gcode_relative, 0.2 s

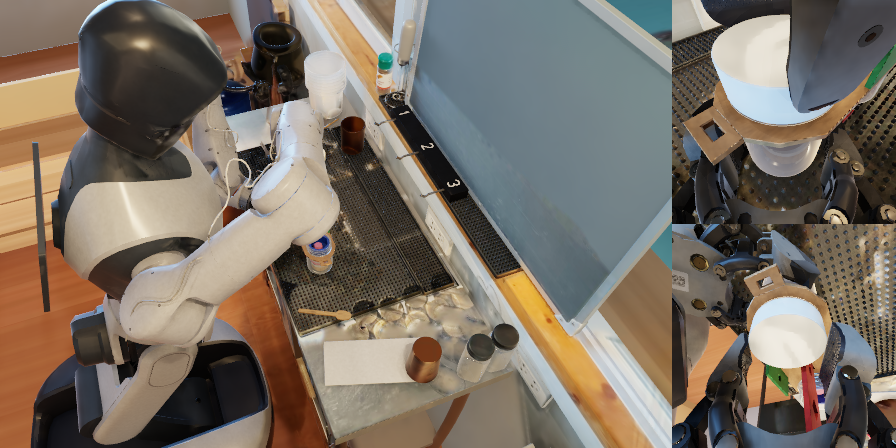R 326 50 109, 0 0 -100, 92 -39 0, 61. L 331 47 44, 70 -70 -12, -71 -71 0, 63. Camera 106 -749 1082, 22 58 -78, 93 -36 0

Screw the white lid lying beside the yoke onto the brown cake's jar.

T1 G91 G1 X0.2 Y-0.7 Z-0.2 A0.0 B-0.1 C-7.7 S19.8
T2 G91 G1 X0.0 Y0.0 Z0.0 A0.0 B0.0 C0.0 S22.8
